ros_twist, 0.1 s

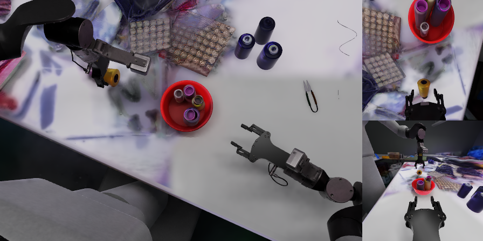R 324 -230 104, 18 97 -16, 98 -17 5, 47. L 367 194 87, -1 -2 -100, -99 -10 1, 70. Camera 215 -142 856, 12 11 -99, 37 -93 -5

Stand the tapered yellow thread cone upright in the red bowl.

right_twist: {linear: {x: 0.000, y: 0.000, z: 0.000}, angular: {x: 0.00, y: 0.00, z: 0.00}}
right_gripper: {position: 0.047}
left_twist: {linear: {x: 0.001, y: 0.007, z: -0.071}, angular: {x: -0.01, y: -0.02, z: -0.01}}
left_gripper: {position: 0.070}
